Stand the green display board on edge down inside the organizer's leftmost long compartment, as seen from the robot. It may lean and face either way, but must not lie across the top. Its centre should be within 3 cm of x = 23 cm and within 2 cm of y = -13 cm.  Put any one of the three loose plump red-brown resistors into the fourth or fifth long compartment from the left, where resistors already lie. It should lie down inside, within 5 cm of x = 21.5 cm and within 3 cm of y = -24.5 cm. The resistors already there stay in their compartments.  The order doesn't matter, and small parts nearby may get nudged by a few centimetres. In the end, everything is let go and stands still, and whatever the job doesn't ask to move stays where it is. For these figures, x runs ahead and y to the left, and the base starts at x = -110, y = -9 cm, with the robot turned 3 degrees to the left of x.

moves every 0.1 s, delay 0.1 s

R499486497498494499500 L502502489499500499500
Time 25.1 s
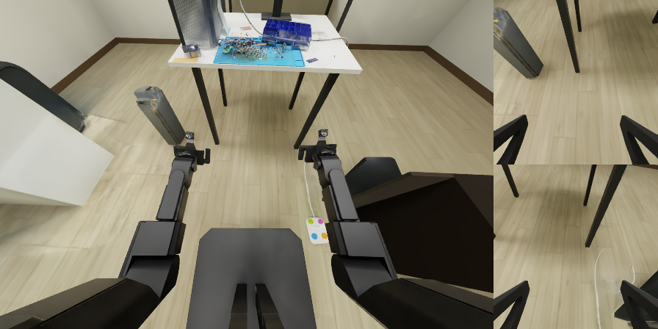C559 R578627348510553584599487496099e583604230 L443631346492556582599515499099e436604229

R498473493495488498500 L503506476497500498500
R503462495498489496500 L503507472497500498500
R504461495498488496500 L503508470497499499500
R496461494497486498500 L504505471497499498500
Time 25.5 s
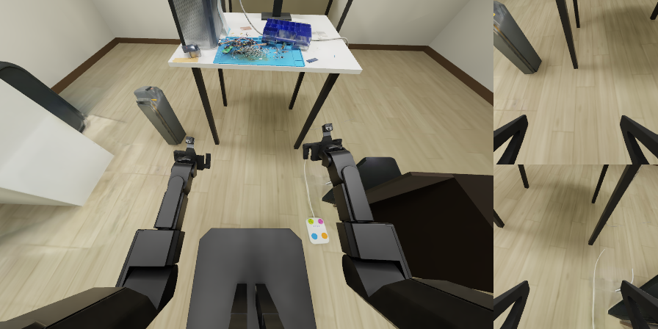C559 R577619345500560580598486510099e590602230 L444633340493558581599515499099e436605224

R501460498499488496500 L505503474498499498500
R501459498499488496500 L505504473498499497500
R498461495497487497500 L505504471497499497500
R500463496498488496500 L503505472497499498500
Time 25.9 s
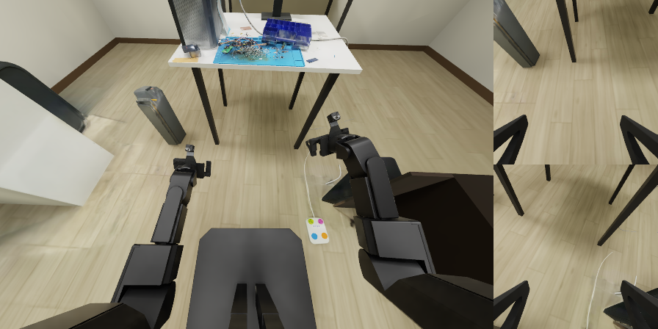C559 R575606342487565574594485529099e600597234 L446634330493561579599513498099e436604215

R501462497498488496500 L504505472498499497500
R499462494497487497500 L504504471497499497500
R501463496499489496500 L503505472497499498500
R500464496498488496500 L504504473498499498500
